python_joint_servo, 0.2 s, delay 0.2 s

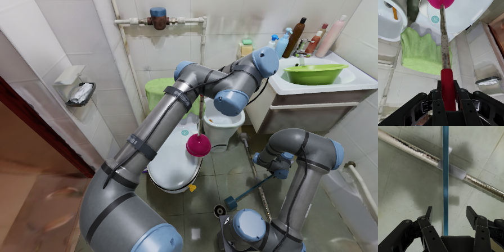R joints -124 -146 -108 -14 88 -150, 400 -668 169, 2 -4 -100, 90 43 0, 63. L joints -130 -91 -69 -92 135 112, 447 -67 975, 62 41 -67, -56 83 -1, 23. Camera -118 26 1369, 67 -4 -74, -6 -100 0
right.servo_j([-2.165, -2.547, -1.880, -0.248, 1.543, -2.618])
right.gripper.move(0.063)
left.servo_j([-2.273, -1.595, -1.211, -1.598, 2.365, 1.960])
left.gripper.move(0.023)

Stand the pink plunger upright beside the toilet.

right.servo_j([-2.166, -2.547, -1.881, -0.247, 1.544, -2.618])
left.servo_j([-2.323, -1.756, -1.156, -1.305, 2.278, 2.195])
left.gripper.move(0.000)
